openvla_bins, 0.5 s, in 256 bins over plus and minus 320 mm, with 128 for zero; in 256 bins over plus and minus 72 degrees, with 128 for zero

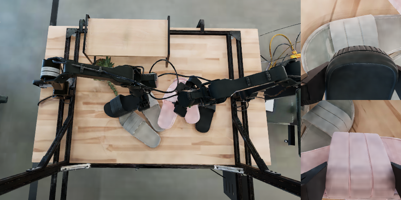R 126 -14 854, -47 0 88, 47 -85 25, 65. L -37 -7 891, 22 38 90, 29 85 -43, 67. Camera 978, 1 -18 -98

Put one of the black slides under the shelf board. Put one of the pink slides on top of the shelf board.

126 119 118 141 129 123 76 128 128 128 128 128 128 85
